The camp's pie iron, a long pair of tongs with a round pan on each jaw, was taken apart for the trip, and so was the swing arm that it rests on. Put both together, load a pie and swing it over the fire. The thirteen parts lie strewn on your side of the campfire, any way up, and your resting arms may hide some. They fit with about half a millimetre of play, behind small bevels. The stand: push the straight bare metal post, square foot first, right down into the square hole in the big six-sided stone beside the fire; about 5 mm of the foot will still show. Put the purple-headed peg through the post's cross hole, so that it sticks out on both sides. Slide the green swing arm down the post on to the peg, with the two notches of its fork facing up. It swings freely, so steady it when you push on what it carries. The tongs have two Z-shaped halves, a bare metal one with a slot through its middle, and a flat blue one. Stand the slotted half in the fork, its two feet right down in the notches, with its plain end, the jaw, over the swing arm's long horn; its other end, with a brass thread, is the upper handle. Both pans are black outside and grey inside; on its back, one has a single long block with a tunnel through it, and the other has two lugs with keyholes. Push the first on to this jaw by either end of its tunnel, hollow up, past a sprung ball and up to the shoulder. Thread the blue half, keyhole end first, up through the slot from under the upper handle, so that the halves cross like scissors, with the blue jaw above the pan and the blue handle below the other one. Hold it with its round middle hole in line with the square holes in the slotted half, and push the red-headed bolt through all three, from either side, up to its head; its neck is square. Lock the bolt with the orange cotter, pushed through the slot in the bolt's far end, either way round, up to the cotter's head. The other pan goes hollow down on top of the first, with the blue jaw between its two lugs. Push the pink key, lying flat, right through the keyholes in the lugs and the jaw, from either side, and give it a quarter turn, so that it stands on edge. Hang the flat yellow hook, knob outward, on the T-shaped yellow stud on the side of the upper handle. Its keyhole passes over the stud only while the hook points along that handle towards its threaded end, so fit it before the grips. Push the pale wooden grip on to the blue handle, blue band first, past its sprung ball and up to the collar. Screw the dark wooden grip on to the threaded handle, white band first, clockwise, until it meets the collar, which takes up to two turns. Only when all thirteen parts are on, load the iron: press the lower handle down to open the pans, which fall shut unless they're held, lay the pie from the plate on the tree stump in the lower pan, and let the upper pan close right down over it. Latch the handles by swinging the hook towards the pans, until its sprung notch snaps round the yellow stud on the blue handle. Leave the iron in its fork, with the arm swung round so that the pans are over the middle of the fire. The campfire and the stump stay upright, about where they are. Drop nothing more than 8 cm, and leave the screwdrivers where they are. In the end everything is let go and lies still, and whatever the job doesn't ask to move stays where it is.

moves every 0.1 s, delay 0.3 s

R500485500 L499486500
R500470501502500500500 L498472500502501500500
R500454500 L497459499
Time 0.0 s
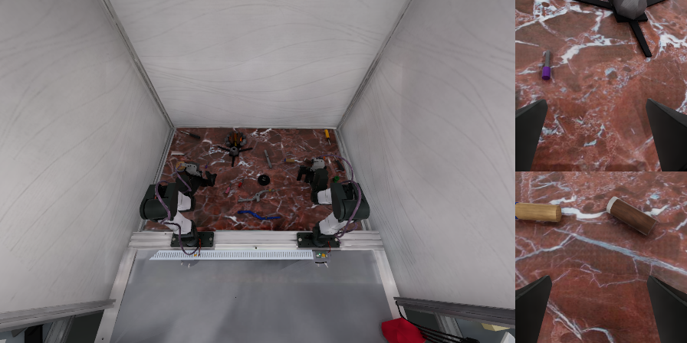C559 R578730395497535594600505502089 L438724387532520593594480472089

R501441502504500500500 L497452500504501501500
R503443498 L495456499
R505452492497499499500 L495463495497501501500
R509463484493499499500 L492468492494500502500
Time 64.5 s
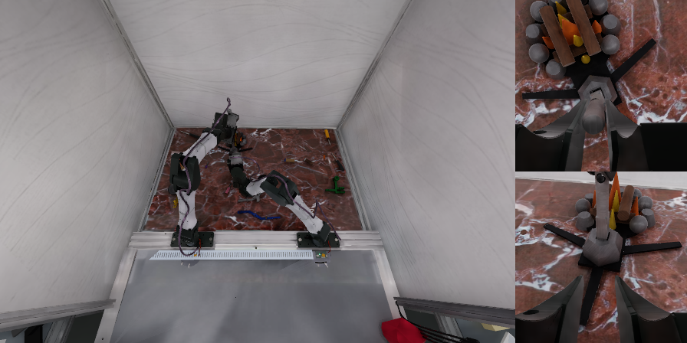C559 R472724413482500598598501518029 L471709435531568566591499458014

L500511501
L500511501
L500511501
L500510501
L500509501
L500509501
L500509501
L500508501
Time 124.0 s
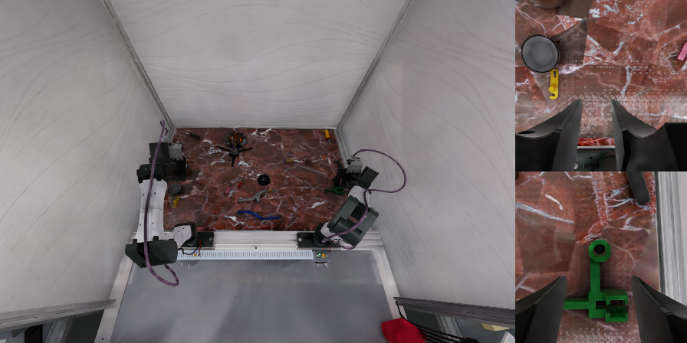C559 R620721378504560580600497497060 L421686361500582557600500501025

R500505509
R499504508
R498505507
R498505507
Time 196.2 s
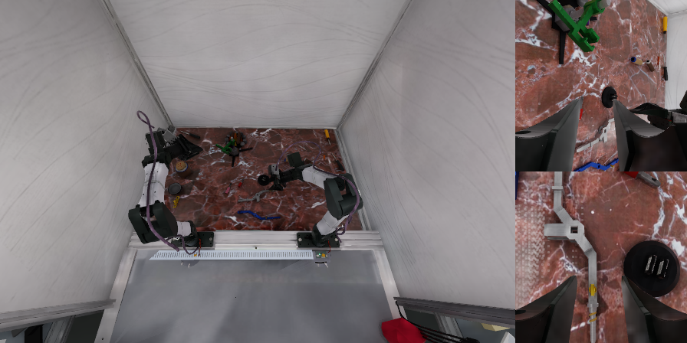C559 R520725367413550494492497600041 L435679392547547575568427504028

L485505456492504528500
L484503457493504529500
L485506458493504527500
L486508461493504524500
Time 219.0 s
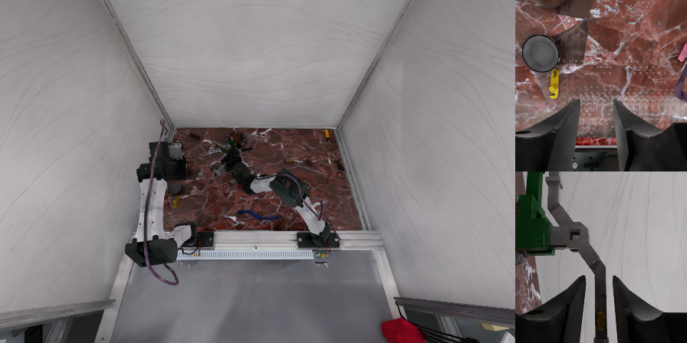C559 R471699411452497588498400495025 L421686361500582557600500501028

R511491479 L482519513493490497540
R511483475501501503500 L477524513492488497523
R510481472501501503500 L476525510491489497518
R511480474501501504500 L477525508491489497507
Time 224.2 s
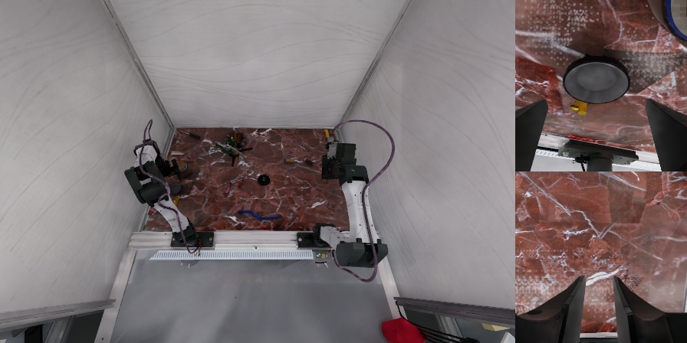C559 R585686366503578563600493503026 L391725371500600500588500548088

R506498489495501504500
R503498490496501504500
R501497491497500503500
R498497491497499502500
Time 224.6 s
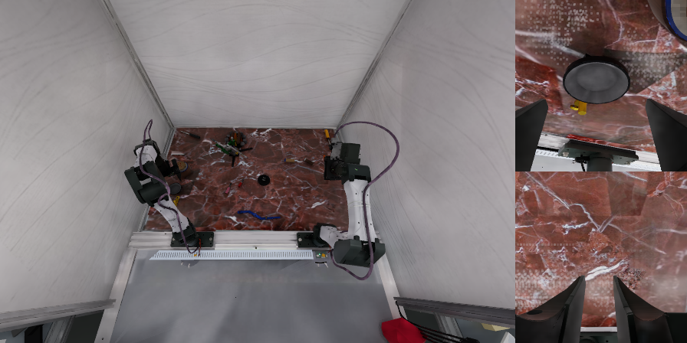C559 R587687364502580560600497501026 L391725371500600500588500548088

R497496491
R498496492
R498496492
R498496493
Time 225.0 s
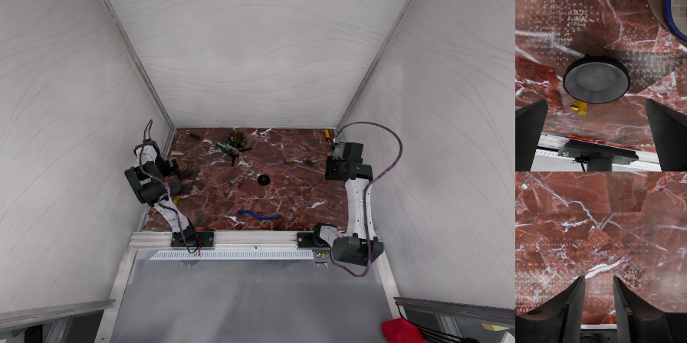C559 R588688364501581559600499500026 L391725371500600500588500548088

R499498495
R500499496
hold
hold
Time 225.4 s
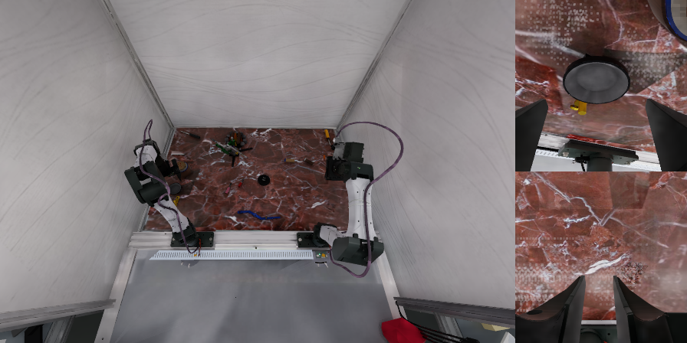C559 R588687363500582557600500501026 L391725371500600500588500548088

hold
hold
hold
hold
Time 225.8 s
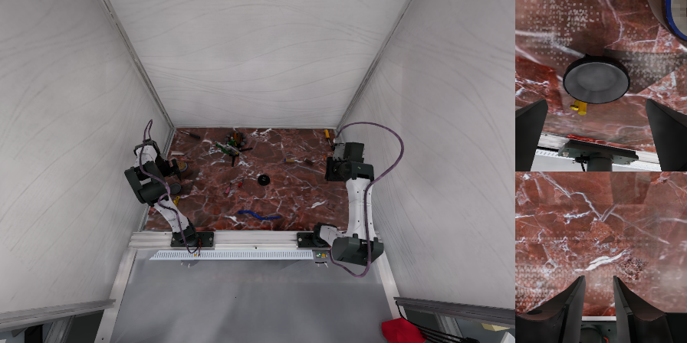C559 R588687362500583556600500501026 L391725371500600500588500548088

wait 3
L501501497504500502500
L502502495508500505500
L502501493512501507500
L500492497516503509500
L498485505522503511500
L498485508525503511500
L500488505526502512500
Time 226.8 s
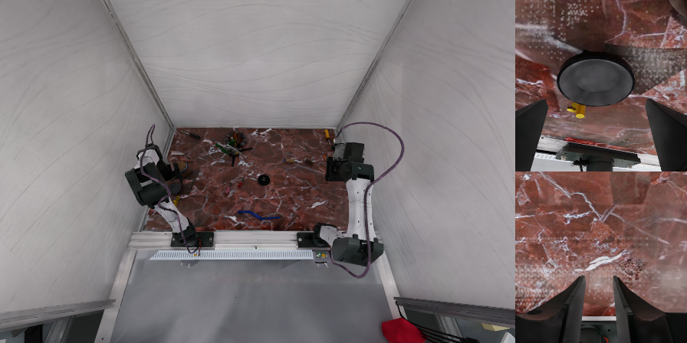C559 R588687361500582557600500501026 L393729367500600501588500548088

L499489505526502513500
L498488506528502515500
L496487508529502515500
L495487509528502515500
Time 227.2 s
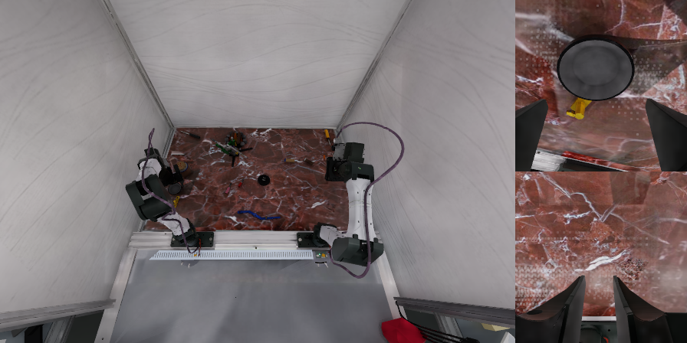C559 R588687361500582557600500501026 L395727364490597520588500547088

L494485510528502515500
L493486512524502513500
L493484511524501513500
L493481511525501514500
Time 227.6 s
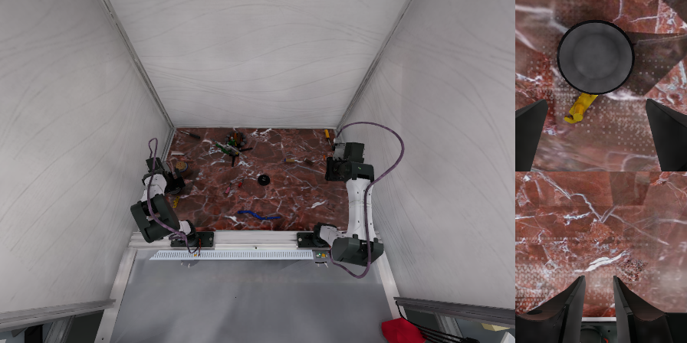C559 R588687362500582557600500501026 L396727361480590538588499547088

L494483511520501512500
L494483511515501509500
L492485514511501507500
L494489512508502505500
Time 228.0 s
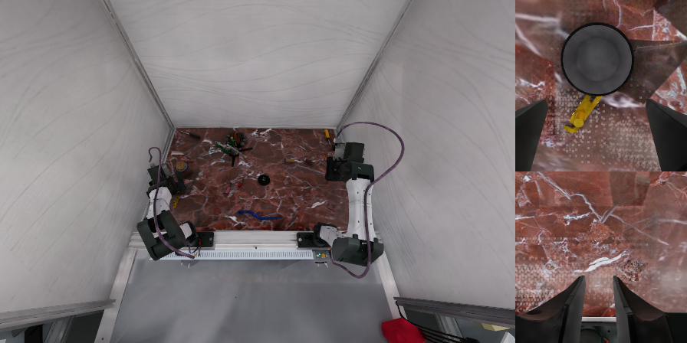C559 R588686362500582557600500501026 L396726360472580553588499547088

L495491509506502504500
L496492508506501504500
L496493507505501504500
L497494505504501503500
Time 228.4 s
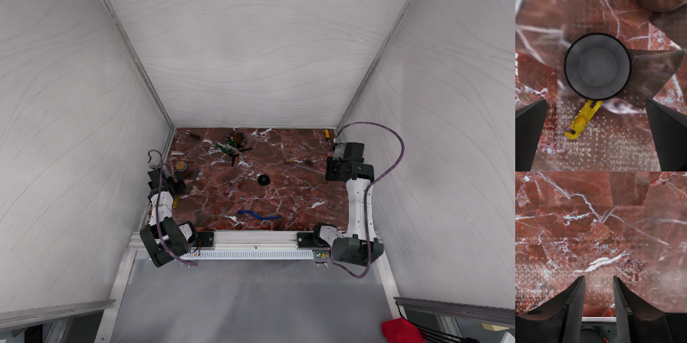C559 R588686362500582557600500501026 L396724361469576558588499547088

L498495503502501502500
L499498502
hold
hold
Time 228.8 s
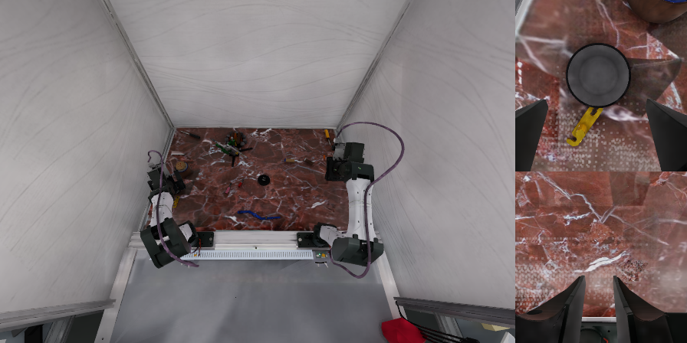C559 R588686362500582557600500501026 L395722363468572561588500547088

hold
L500511502499500499500
L499520504498500498500
L499520504498500498500
L499523505498501498500
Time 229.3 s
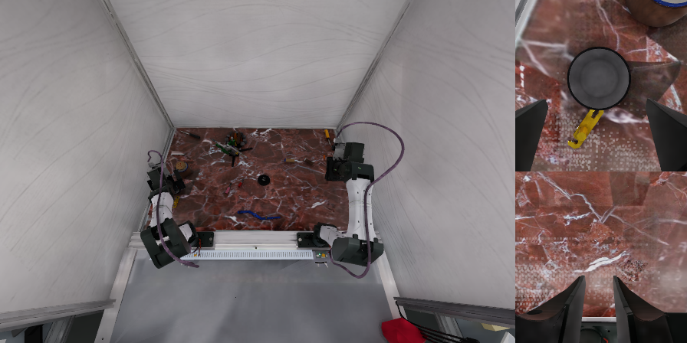C559 R588686362500582557600500501026 L394722363467571562589500546088

L498518508
L497514508
L497514507
L498512506
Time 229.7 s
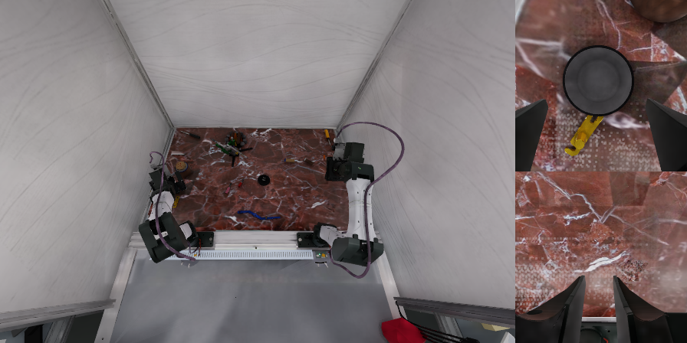C559 R588686362500582557600500501026 L394727364468573561589500546088

L498510505
L499511504
L499511503
L499511503
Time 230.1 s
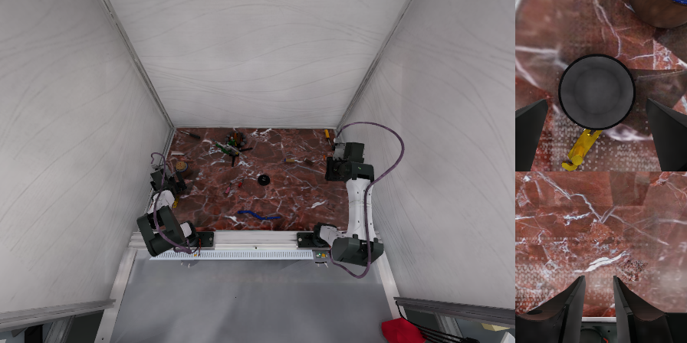C559 R588686362500582557600500501026 L393731366469573561589500546088

L499511504500500499500
L498508505501500500500
L499506504
L500505502
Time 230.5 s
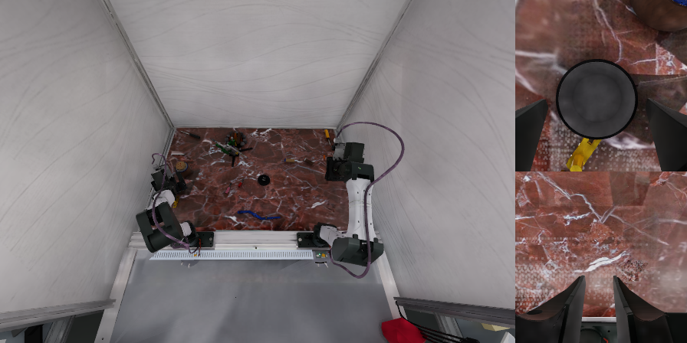C559 R588686362500582557600500501026 L393733367468572562589500546088

L500504501
L501505500
L501506499
L502506499
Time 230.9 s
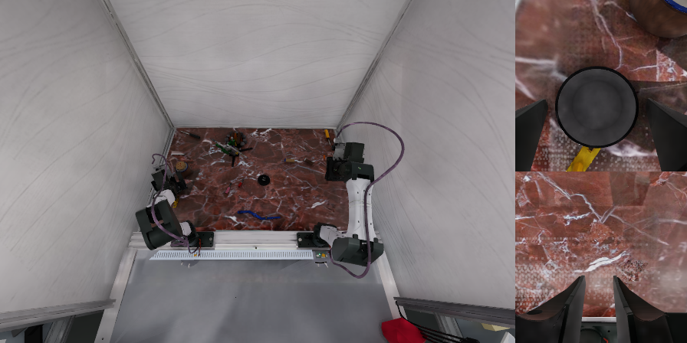C559 R588686362500582557600500501026 L392733368468571563589500546088

L502506498
L501503499
hold
hold
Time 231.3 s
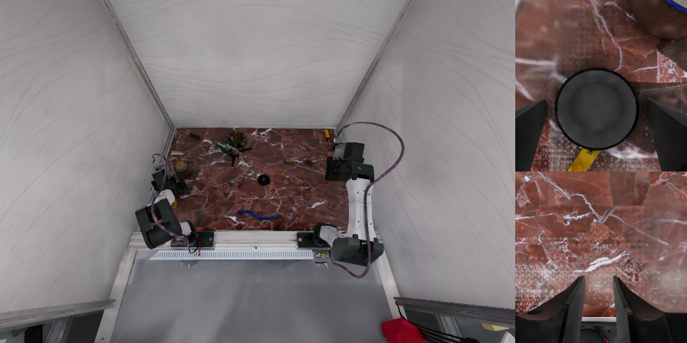C559 R588686362500582557600500501026 L392734368468571563589500546088

hold
hold
L500499500501500500460
L500500500501500500460
L500500500501500500460
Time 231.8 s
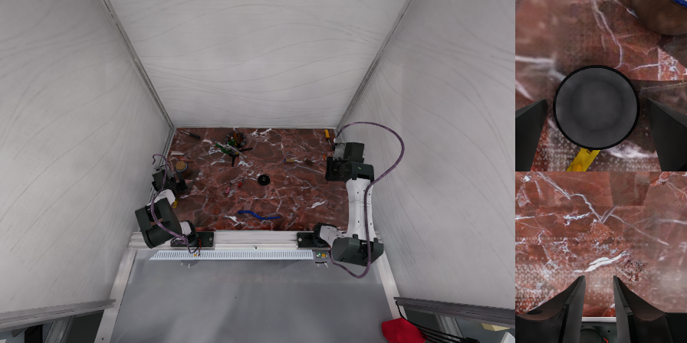C559 R588686362500582557600500501026 L392735368468572562589500545088

L500500500500500500460
L500500500500500500460
L500500500500500500460
hold
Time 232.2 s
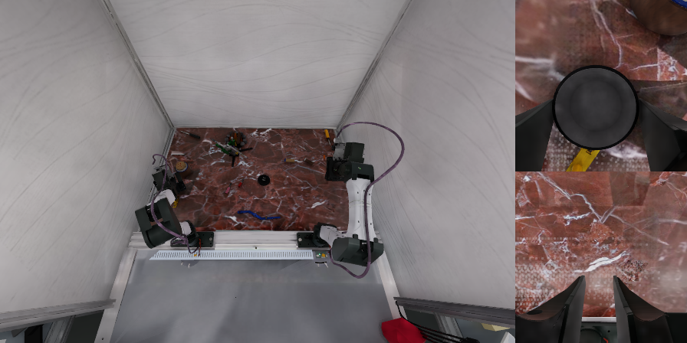C559 R588686362500582557600500501026 L392735368468572562589500545072

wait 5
R486504505505496502510 L498488503501500500490
R473507510509493505510 L497476506503500501490
R460510514513489507508 L497473506
R451510516514486509500 L497469506503500501490
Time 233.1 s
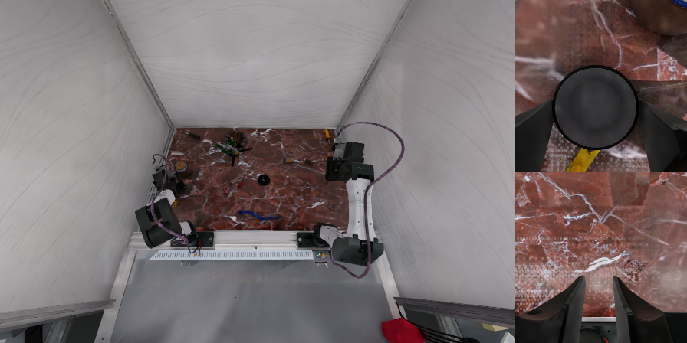C559 R588686362500582557600500501027 L392735368468572562589500545072

R460506516513489508500 L495469509504500503490
R460504518513489509500 L494461515505500504490
R459504519514488509500 L494455519506500506490
R462504516512489508500 L494456520506501506490
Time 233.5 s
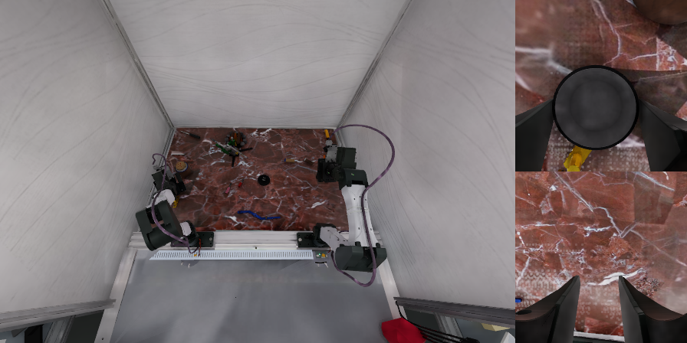C559 R578689364490576564599503512036 L394734366470574560589499545072

R461504516512488508500 L499452528506502505490
R460502517514488508500 L504450534505503503490
R461503515513488508500 L506452535504503502490
R460505515512488508500 L509456540504504501490
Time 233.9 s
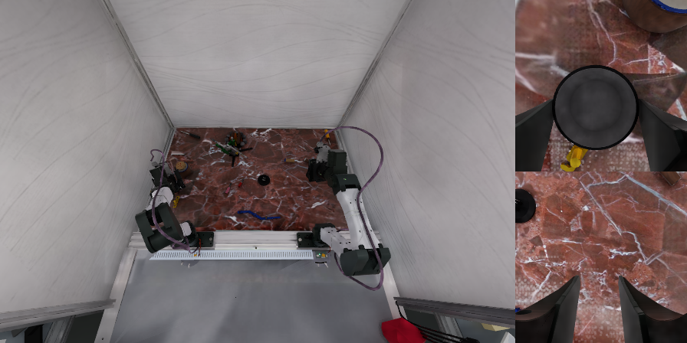C559 R568690368477568570597508524036 L394729368471574560590499544072

R461504516512489508500 L511463539503505501490
R460506517511488508500 L514468538502505501490
R458507516511487508500 L517466542503506501490
R458506516512487508500 L517464544505506502490
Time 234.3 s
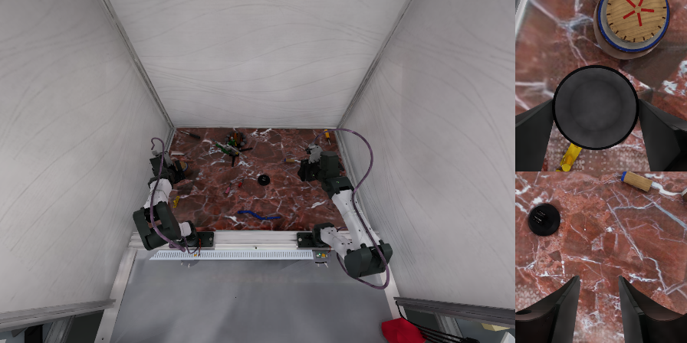C559 R557692372466559573593510535036 L397718378475573564593499538072

R459504514512488508500 L516463544506505502490
R460502512512488509500 L515464545506506502490
R462500512512488509500 L516465546505507502490
R463501511512488508500 L516465548506509502490
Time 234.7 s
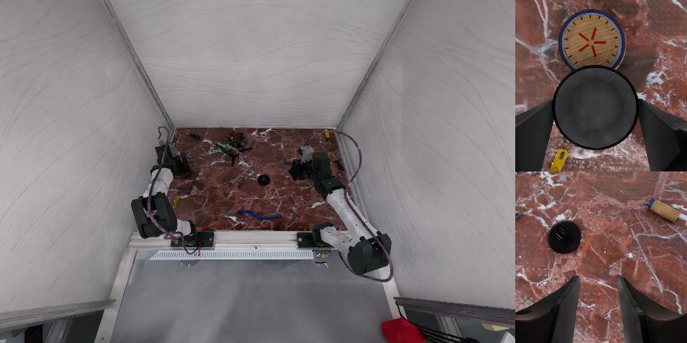C559 R547695376454550574588511547036 L403714388482574564596498529072

R471500507510491506500 L512469537506507502490
R471500507510490506500 L510470537506506502490
R470500507512490505500 L509470541505507502490
R467502507512488505500 L510468549505508502490
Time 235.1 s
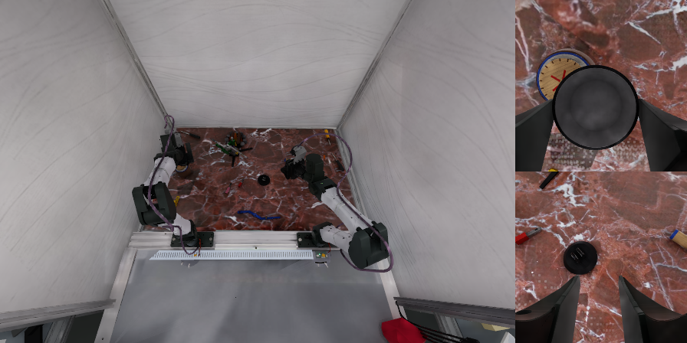C559 R537696380444540573582511557036 L408710400487574566598497522072

R465505506512487505500 L512468555506509502490
R465502506513487505500 L514470553506509501490
R466499506513488506500 L514472550506509501490
R463493507515487507500 L515475550506509501490
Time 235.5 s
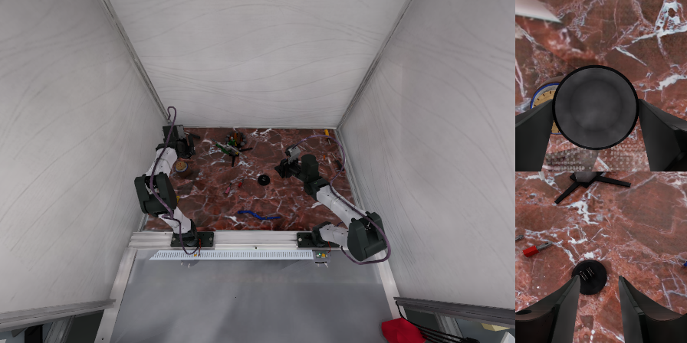C559 R530696383437531571576510564036 L410707411491574566598497517072

R462487508517487508500 L516477550506510502490
R461483510518487508500 L517478550506510502490
R458484510518487508500 L523480548506510501490
R457483511517487508500 L527482543506510501490
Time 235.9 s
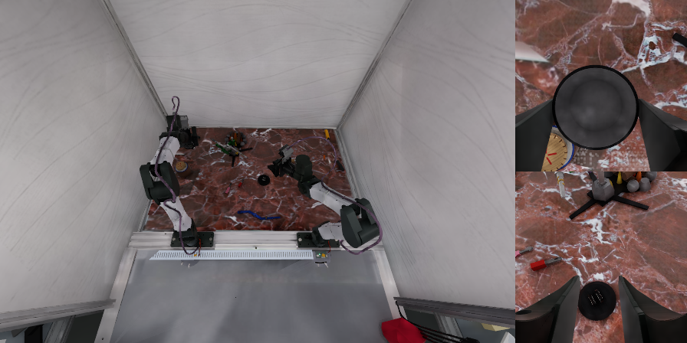C559 R521698386428522566569507572036 L413705425496574568599496511072

R459482510517488508500 L528483538506509501490
R470482505514491507500 L522481526506507501490
R474483503512493506500 L520478516506505501490
R476484503511494505500 L518475508507503501490
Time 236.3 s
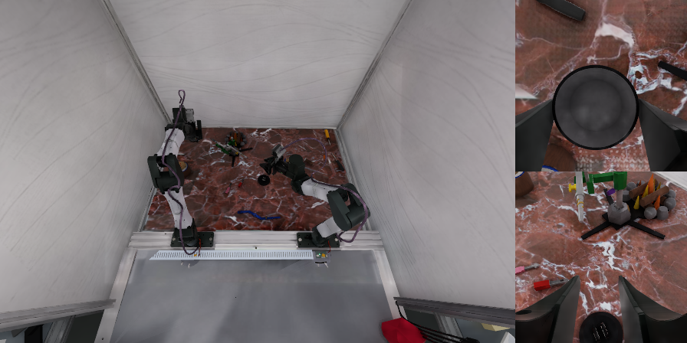C559 R510699390421512560561503580036 L417707438501573568600496503072

R475488504509494504500 L518473507508502501490
R477493503507495503500 L516473508509500501490
R484495500506496502500 L513473508509500501490
R487496500504497501500 L511475506508500501490
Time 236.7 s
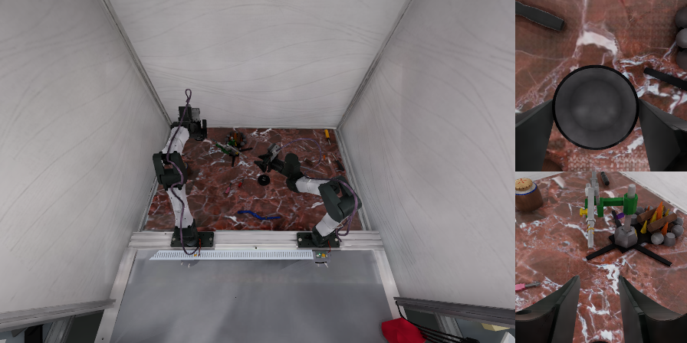C559 R503696393417503556556499583036 L423709441504574567600496499072

R489497501503498501500 L508475505508499501490
R489498503502499500500 L507476504508499501490
R489501503 L507477503508499501490
R489503503500499499500 L507476503508499501490
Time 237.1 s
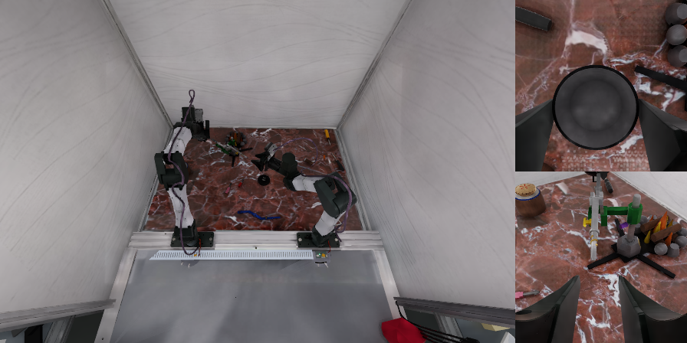C559 R500696394416501554554498584036 L427710441506574566600495496072

R490504502 L507471506509499501490
R492504500 L506466508511499501490
R494505498 L504463509511499501490
R495506497 L503463509511499501490
